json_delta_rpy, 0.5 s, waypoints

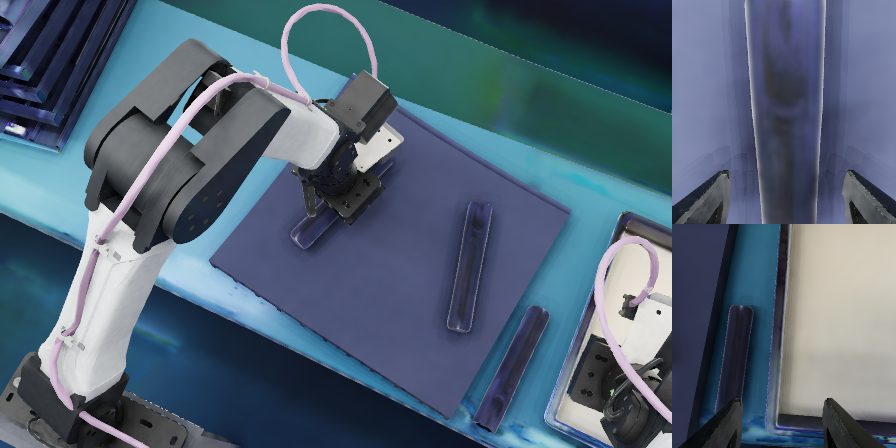R 293 -254 178, 44 3 -90, 6 -100 -1, 41. L 398 120 63, 18 -7 -98, -33 -94 0, 57. Camera 65 -25 959, 30 14 -94, 43 -90 0

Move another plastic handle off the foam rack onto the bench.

{"right": {"position": {"x": -3.3, "y": -15.8, "z": 19.5}, "rotation": {"roll": 0.4, "pitch": -3.9, "yaw": 3.6}}, "left": {"position": {"x": -5.4, "y": 1.0, "z": -10.3}, "rotation": {"roll": 0.0, "pitch": 0.2, "yaw": -0.2}, "grip": 0.63}}
